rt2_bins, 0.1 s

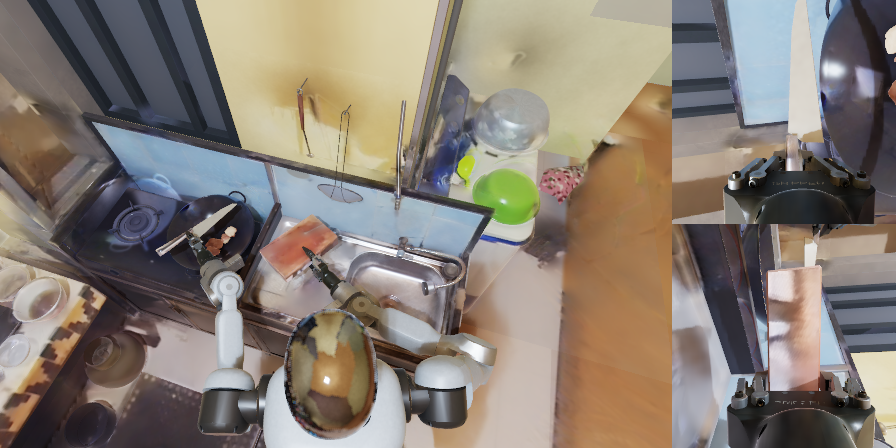R 519 91 298, 78 63 -4, 7 -2 100, 56. L 572 481 374, 79 58 -19, -20 -5 -98, 16. Camera -122 -12 1498, 53 -1 -85, -4 -100 -2

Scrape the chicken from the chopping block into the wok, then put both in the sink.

0 121 111 123 130 130 122 217 128 128 128 128 128 128 255
